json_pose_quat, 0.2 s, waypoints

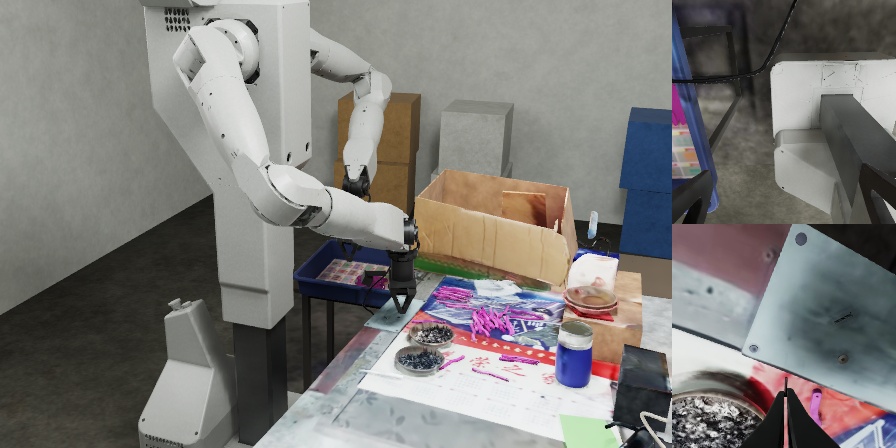R 453 -74 53, 2 0 -100, -32 95 -1, 2. L 224 201 72, -2 0 -100, -1 -100 0, 89. Base. Camera 882 -1674 888, -34 88 -34, 93 36 0
{"right": {"position": [0.453, -0.074, 0.053], "rotation": [0.012, -0.164, 0.986, -0.004], "gripper": 0.002}, "left": {"position": [0.224, 0.201, 0.072], "rotation": [0.000, -1.000, 0.003, 0.008], "gripper": 0.089}, "base": [0.000, 0.000, 0.000]}

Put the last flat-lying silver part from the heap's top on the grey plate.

{"right": {"position": [0.438, -0.069, 0.048], "rotation": [0.011, -0.166, 0.986, -0.005], "gripper": 0.000}}
